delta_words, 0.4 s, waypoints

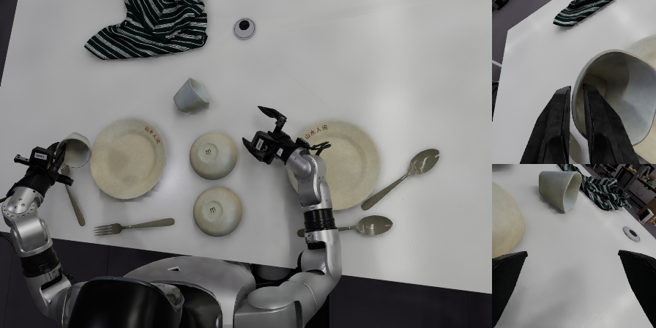R -126 796 219, -70 31 64, 51 -41 76, 78. L -549 719 169, 2 54 84, 88 40 -28, 8. Camera 850, -17 97 16, 98 18 0

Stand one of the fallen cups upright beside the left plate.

L left 47 down 16 away 20 tipnear 12 ccw 21 tipright 20 close 8
